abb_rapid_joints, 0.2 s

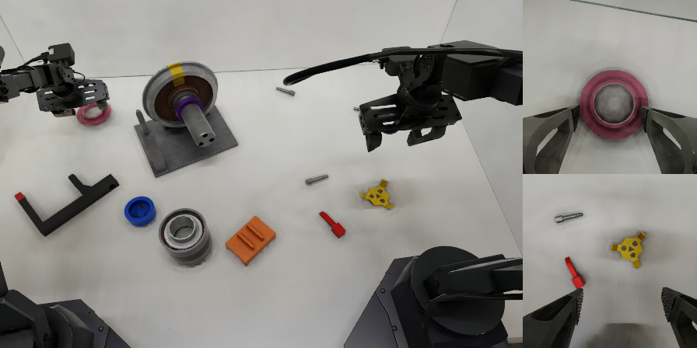R joints 2 -21 47 -2 53 4, 255 -282 205, 17 0 -98, -1 -100 0, 67. L joints 5 48 -13 1 28 -3, 604 337 33, 45 5 -89, 10 -100 0, 67. Camera -119 -3 715, 56 -8 -83, -15 -99 -1
T_ROB_R: MoveAbsJ [2.5,-20.7,47.0,-2.4,53.0,4.5], vmax, fine, tool0;
T_ROB_R: g_MoveTo 67.0;
T_ROB_L: MoveAbsJ [4.6,47.9,-13.1,0.6,27.7,-2.8], vmax, fine, tool0;
T_ROB_L: g_MoveTo 66.8;

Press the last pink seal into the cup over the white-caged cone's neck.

T_ROB_R: g_MoveTo 67.6;
T_ROB_L: MoveAbsJ [3.8,49.4,-15.0,3.1,28.1,-6.2], vmax, fine, tool0;
T_ROB_L: g_MoveTo 67.2;
